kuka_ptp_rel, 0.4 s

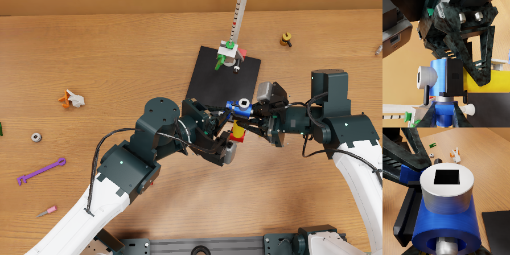R joints 6 74 59 -40 -60 -43, 278 -81 261, 22 88 -41, 94 -30 -14, 28. L joints -38 68 54 -7 21 77, 274 -36 304, 47 -82 -34, -48 9 -87, 14. Camera 34 43 928, 32 -1 -95, -3 -100 0

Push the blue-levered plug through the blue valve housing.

R: PTP_REL {A1 0.32, A2 -0.03, A3 -0.11, A4 0.12, A5 -0.10, A6 0.09}
R: GRIP(0.0)
L: PTP_REL {A1 -0.63, A2 0.61, A3 0.46, A4 0.14, A5 -0.44, A6 0.06}
L: GRIP(0.0)
